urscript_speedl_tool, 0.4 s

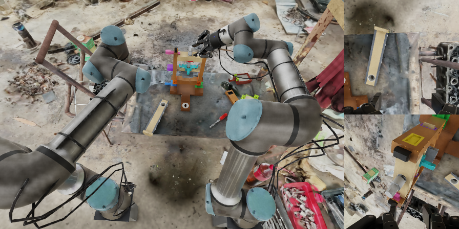R 135 664 825, -66 70 29, 11 46 -88, 45. L -187 710 636, 1 98 20, -99 -1 10, 81. Camera 1015, 2 84 54, 100 -2 0

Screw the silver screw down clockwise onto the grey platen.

speedl(in_tool([0.004, -0.012, 0.008, -0.66, 0.00, -1.18]), a=5) # right
rq_move(126) # right
speedl(in_tool([0.000, 0.000, 0.000, 0.00, 0.00, 0.00]), a=5) # left
rq_move(19) # left
